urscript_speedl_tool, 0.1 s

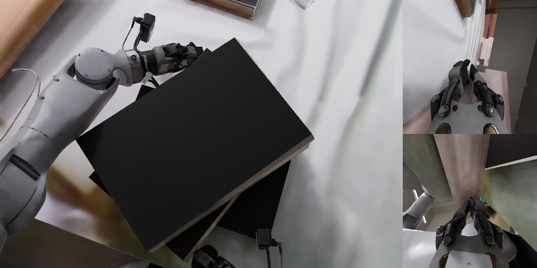R -7 793 -45, -78 22 59, 17 98 -13, 0. L -6 797 408, 89 28 35, 25 -96 11, 0. Camera 877, 0 97 25, 100 0 0

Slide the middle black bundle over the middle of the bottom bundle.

speedl(in_tool([-0.004, -0.012, 0.009, 0.07, -0.02, -0.04]), a=5) # right
rq_move(255) # right
speedl(in_tool([-0.015, 0.017, 0.006, -0.05, -0.07, 0.06]), a=5) # left
rq_move(255) # left
